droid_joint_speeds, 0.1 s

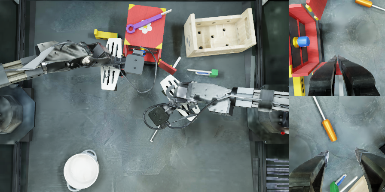R joints -10 5 28 5 49 -50, 48 -107 84, -4 13 -99, 78 62 5, 43. L joints 25 6 21 -22 40 45, 138 46 134, -6 -47 -88, -99 13 0, 0. Camera 3 4 952, 7 -2 -100, 0 -100 2

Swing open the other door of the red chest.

[0.24, 0.29, -0.12, -0.15, 0.07, -0.27, 0.27, 0.12, -0.20, 0.24, -0.09, 0.01, 0.21, 1.00]
